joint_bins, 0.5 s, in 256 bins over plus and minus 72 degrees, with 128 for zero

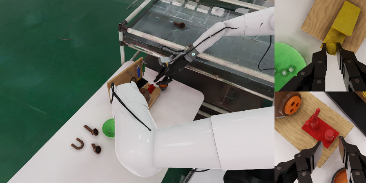R joints 70 -52 -68 64 -89 -35 45, 510 -116 103, 40 49 -77, 76 -65 -2, 24. L joints -84 57 77 -69 -72 -57 106, 473 155 89, 22 -25 -94, -76 -65 -1, 14. Camera 135 486 928, 40 -46 -79, -75 -66 0

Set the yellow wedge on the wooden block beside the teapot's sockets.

128 128 128 128 128 128 128 69 129 129 128 129 128 129 128 27
